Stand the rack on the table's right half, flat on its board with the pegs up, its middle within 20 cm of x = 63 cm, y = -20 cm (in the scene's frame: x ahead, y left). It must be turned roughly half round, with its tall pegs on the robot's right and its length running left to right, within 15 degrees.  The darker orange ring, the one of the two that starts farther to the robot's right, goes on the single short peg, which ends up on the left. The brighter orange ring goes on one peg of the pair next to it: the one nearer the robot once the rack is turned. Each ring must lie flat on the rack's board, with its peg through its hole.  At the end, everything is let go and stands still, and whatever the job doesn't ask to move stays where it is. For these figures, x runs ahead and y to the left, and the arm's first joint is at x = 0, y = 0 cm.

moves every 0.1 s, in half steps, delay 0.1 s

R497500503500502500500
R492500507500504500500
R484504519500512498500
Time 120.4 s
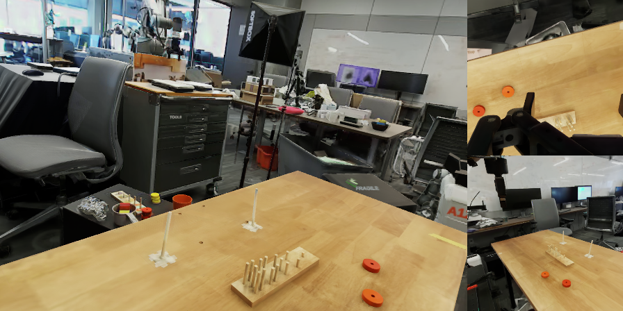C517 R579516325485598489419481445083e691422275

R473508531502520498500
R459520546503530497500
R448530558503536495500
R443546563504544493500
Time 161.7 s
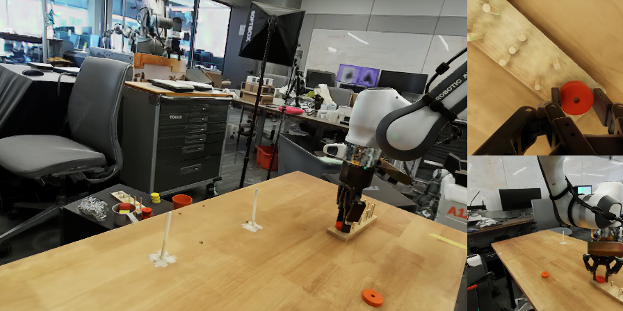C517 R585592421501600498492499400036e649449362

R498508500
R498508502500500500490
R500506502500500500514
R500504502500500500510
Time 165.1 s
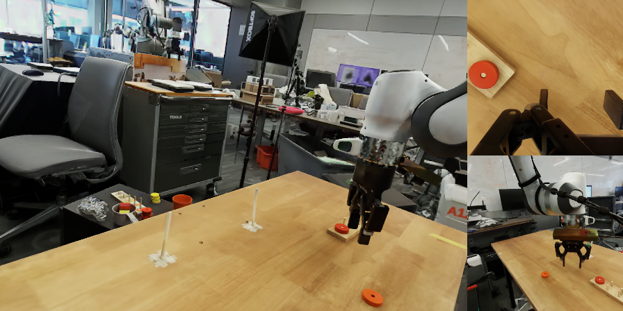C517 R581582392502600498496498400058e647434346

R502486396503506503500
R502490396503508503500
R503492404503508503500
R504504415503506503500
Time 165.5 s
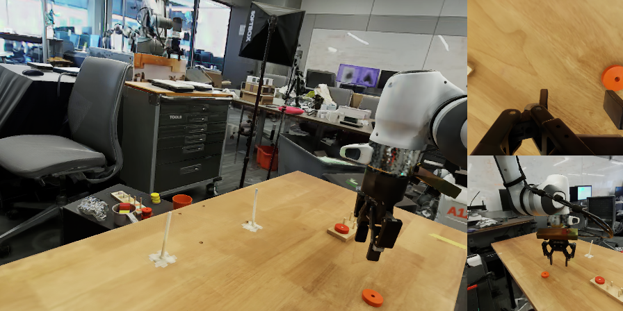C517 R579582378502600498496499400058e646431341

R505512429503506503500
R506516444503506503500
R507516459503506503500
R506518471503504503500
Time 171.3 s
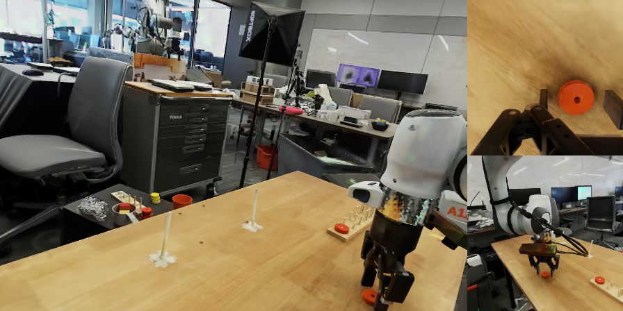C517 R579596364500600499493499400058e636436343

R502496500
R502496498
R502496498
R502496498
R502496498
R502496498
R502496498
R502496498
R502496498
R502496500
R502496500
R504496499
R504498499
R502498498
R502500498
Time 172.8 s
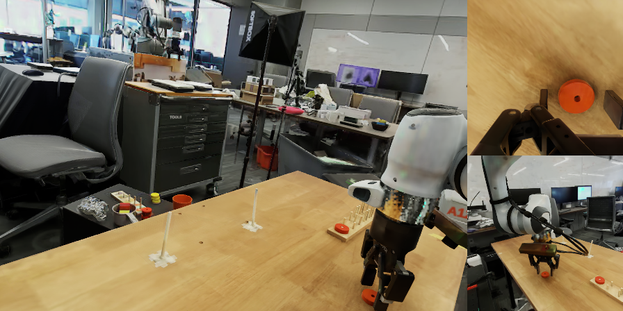C517 R579596364500600500493500400058e636436343

hold
R500500500500500500460
R500500500500500500460
R500500500500500500460
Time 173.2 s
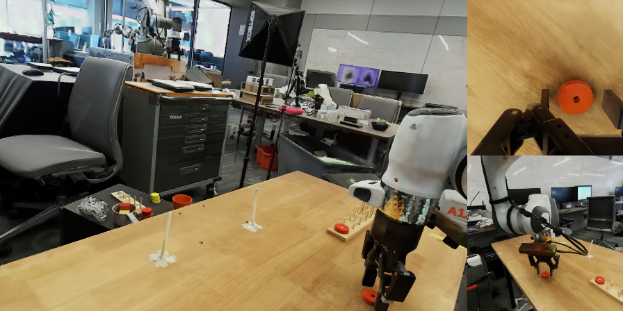C517 R579596363500600500493500400051e636436342

R500500500500500500460
R500500500500500500463
R500502500500500500464
R500502500500500500464
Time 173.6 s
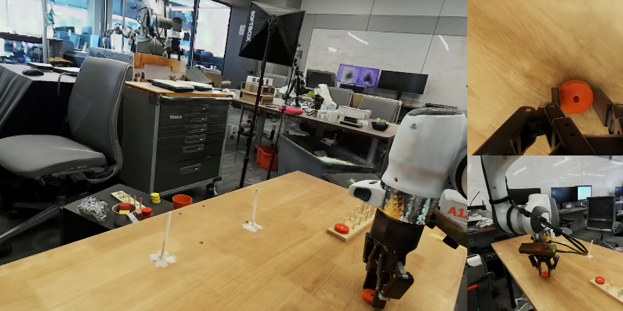C517 R579595364500600500493500400036e637435342

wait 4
R500486500
R498468500
R501444504
R504422509
R516426528
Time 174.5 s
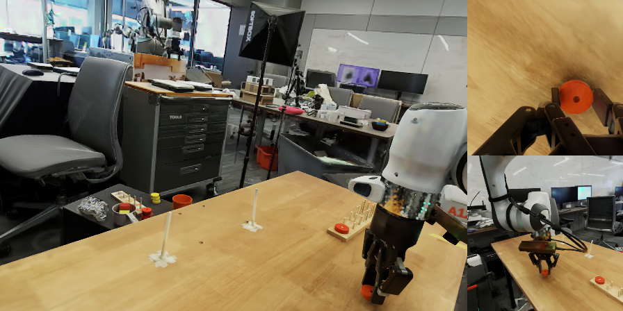C517 R578592364499600500492500400036e638434341

R525436546
R532460567
R532480579
R524492569
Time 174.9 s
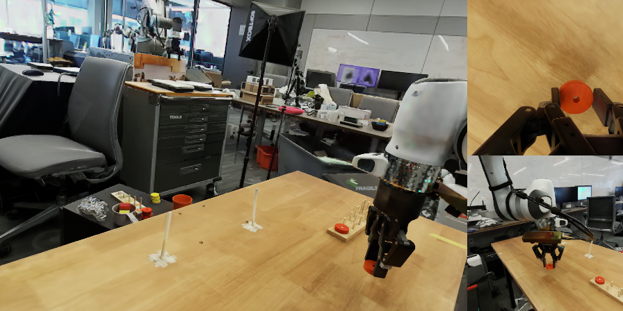C517 R581583371500600502492502400036e644429337

R519498574
R513502579494498499490
R510506578494498501490
R510510586492498500490
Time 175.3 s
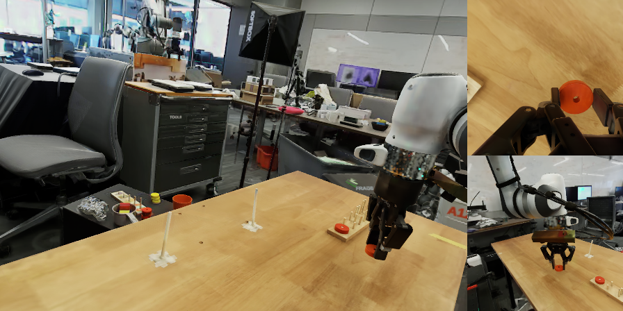C517 R585581382501600503492504400036e647429339

R511514590492498500490
R510514586492498500490
R509516588491498502490
R509516590491498502490
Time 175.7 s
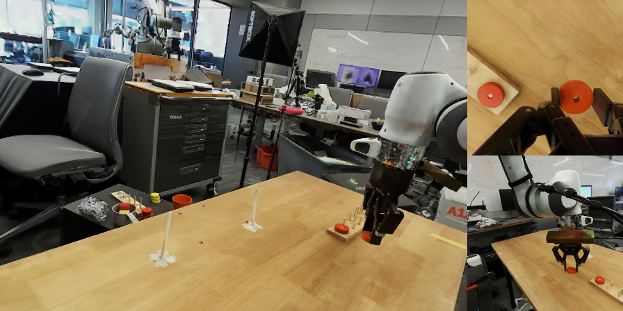C517 R589581395501600504492504400036e649431343

R508514586491498502490
R509514590491498502490
R508514592491498502490
R506516583491498502490
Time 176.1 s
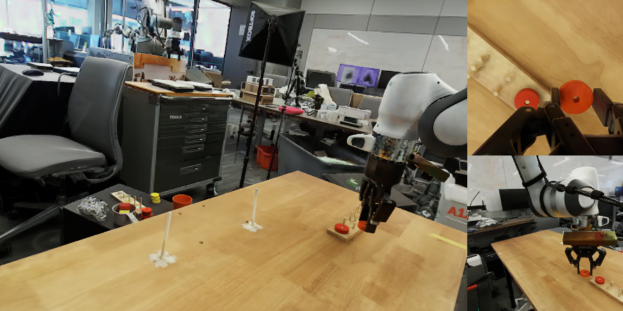C517 R592581408502600504492504400036e651434348

R506516577491498504490
R503516568491498504490
R502516558491498504490
R499516543491498504490
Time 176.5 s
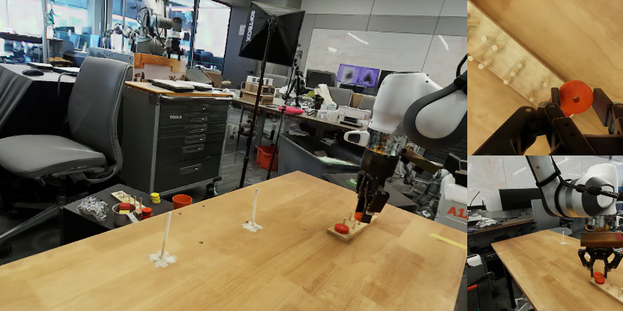C517 R594581419502600504492504400036e652438352

R496516536491498504490
R497518530491498504490
R498516526491498502490
R498522520491498502490
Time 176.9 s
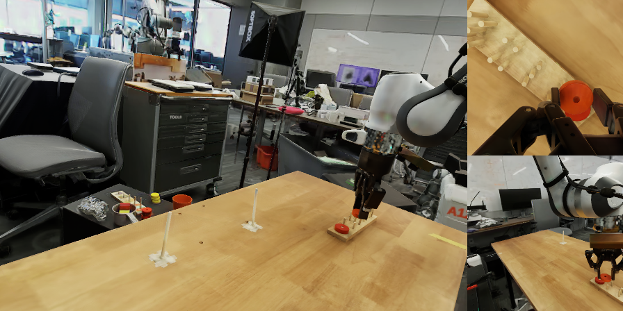C517 R595582424502600504492504400036e652440355

R495526513493498505490
R494530509493498505490
R494528507493498505490
R492526507493498505490
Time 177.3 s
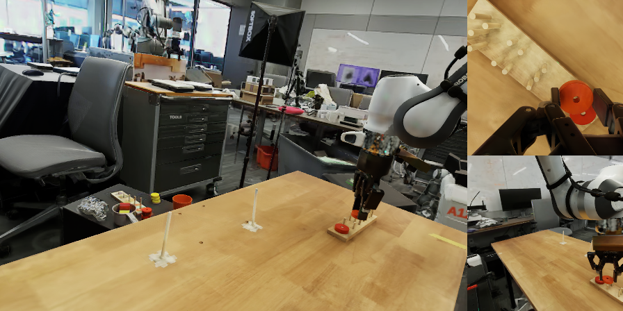C517 R595583425502600503492503400036e652442356

R492524508495498505490
R492520508495498503490
R492518508495496503490
R492516510497496503490
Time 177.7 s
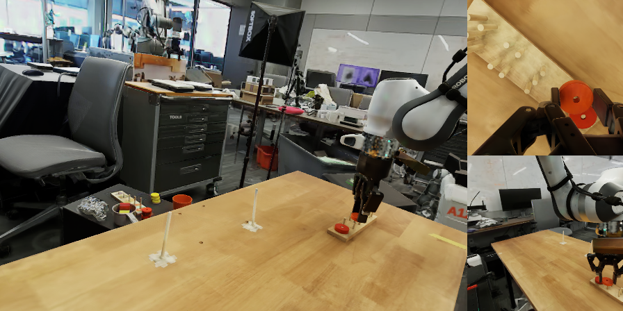C517 R595585425502600502491502400036e652443357

R492514508497496503490
R492514508497498503490
R492514508497496503490
R492512508
R492510507
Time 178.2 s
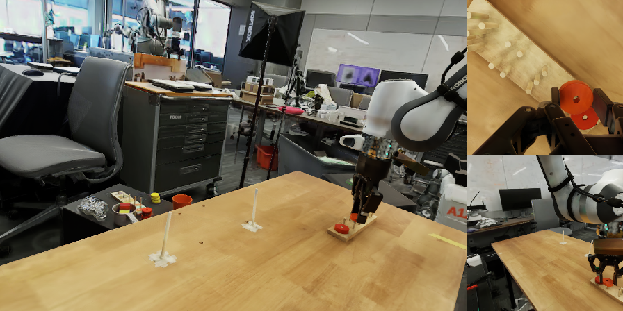C517 R595586425502600501493502400036e652443358

R493506503
hold
hold
R500496498
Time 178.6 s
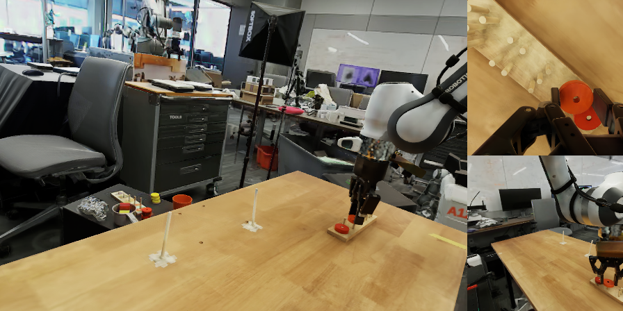C517 R594587426501600500493500400036e652445359

R500496498
R501496496
R501496496
R501496496
R501496496
R501496496
R501496496
R501496496
R503496497
R502496498
R503496497
R503498497
R503498497
